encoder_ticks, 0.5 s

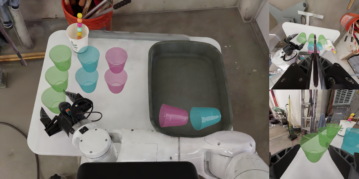R joints -47 -79 -4 -89 54 6 -44, 415 233 57, 72 61 -33, 65 -76 1, 77. L joints 1 -30 -5 -55 144 -4 89, 496 330 251, 11 -61 -78, 99 15 2, 12. Camera -3 8 858, 50 -2 -87, 0 -100 3
1509,1147,2005,1032,2666,2111,1544,77,2064,1703,1986,1419,3692,2006,3065,12

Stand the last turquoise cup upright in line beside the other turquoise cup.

1581,1390,2000,749,2734,2259,1599,79,2064,1703,1986,1419,3692,2006,3065,0
